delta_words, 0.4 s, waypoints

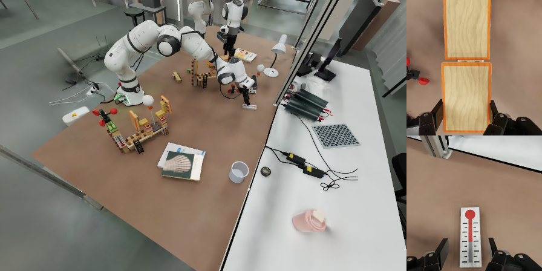R 386 801 929, 50 87 -5, -9 0 -100, 60. L 232 654 1276, -2 100 -1, -39 0 92, 64. Camera 860, 5 80 60, 100 -6 0

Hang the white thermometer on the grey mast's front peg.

R right 0 tipaway 0 close 1 L left 1 down 7 tipaway 0 close 40
